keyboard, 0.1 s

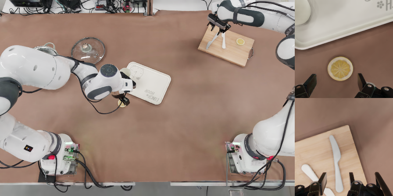R 440 938 815, 1 100 1, -72 0 69, 44. L -172 998 356, 0 100 0, 75 0 -66, 74. Camera 1048, -1 94 35, 100 1 0

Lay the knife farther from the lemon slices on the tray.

R> d3 f4 w1 L> x1
